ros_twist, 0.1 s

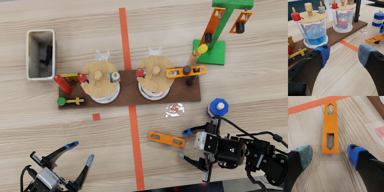R 187 -129 25, 32 79 -52, 92 -38 -1, 48. L 198 121 108, 66 -75 -5, -75 -66 -3, 40. Camera 132 -15 817, 24 -4 -97, -15 -99 0

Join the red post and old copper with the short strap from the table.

right_twist: {linear: {x: -0.001, y: -0.003, z: 0.009}, angular: {x: 0.00, y: 0.00, z: 0.00}}
right_gripper: {position: 0.005}
left_twist: {linear: {x: -0.038, y: -0.127, z: -0.070}, angular: {x: -0.17, y: -0.34, z: -0.32}}
left_gripper: {position: 0.039}
